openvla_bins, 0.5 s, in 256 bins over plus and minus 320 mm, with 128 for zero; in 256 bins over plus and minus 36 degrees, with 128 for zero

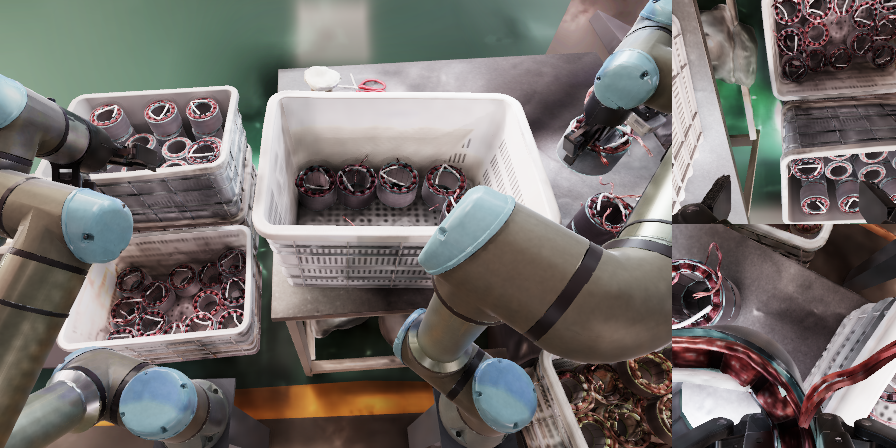R 506 -144 839, 2 55 84, -87 42 -25, 23. L -383 -108 736, 2 8 100, -100 0 2, 88. Camera 982, -2 -54 -84

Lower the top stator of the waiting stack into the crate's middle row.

101 112 111 128 118 115 0 128 128 128 128 128 128 255
